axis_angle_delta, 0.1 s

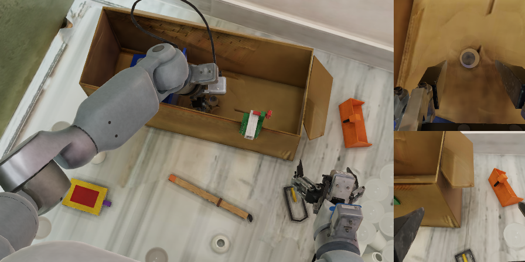R 414 -206 236, 80 13 -58, 14 -99 -2, 101. L 562 87 48, 24 -29 -93, -94 -31 -15, 54. Camera 110 -14 1211, 29 9 -95, 30 -95 0

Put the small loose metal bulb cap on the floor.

left position: 0.5 -0.2 -2.3; rotation: 0.60 0.74 0.30 0.6; gripper: 5.4
